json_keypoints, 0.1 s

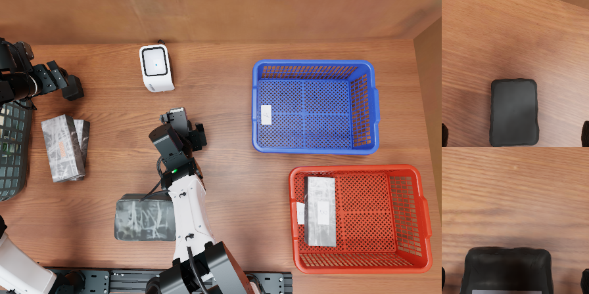R 453 -52 30, 65 12 -75, 18 -98 0, 85. L 583 323 111, 51 19 -84, 35 -94 0, 85. Camera 305 -196 699, 13 4 -99, 1 -100 -4
{"right": {"points": [375.1, -67.2, 119.6, 443.7, -0.8, 29.9, 462.9, -103.9, 29.6]}, "left": {"points": [521.5, 299.8, 211.8, 601.3, 273.6, 111.2, 564.6, 372.4, 111.6]}}

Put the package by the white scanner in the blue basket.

{"right": {"points": [380.1, -64.4, 118.9, 448.7, 2.3, 29.2, 467.2, -101.7, 28.3]}, "left": {"points": [521.5, 299.8, 211.8, 601.4, 273.2, 111.2, 564.5, 372.8, 111.7]}}
